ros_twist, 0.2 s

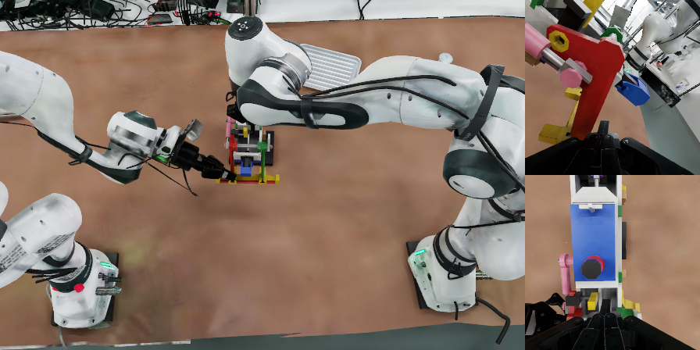R 314 18 301, 1 -2 -100, -8 -100 2, 0. L 222 84 184, -33 -89 -33, -73 1 69, 0. Camera -271 20 1221, 43 -2 -90, -4 -100 0

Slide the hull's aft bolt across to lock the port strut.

right_twist: {linear: {x: -0.001, y: 0.000, z: -0.017}, angular: {x: 0.00, y: 0.00, z: 0.00}}
right_gripper: {position: 0.000}
left_twist: {linear: {x: 0.033, y: -0.001, z: -0.020}, angular: {x: 0.00, y: 0.01, z: 0.01}}
left_gripper: {position: 0.000}
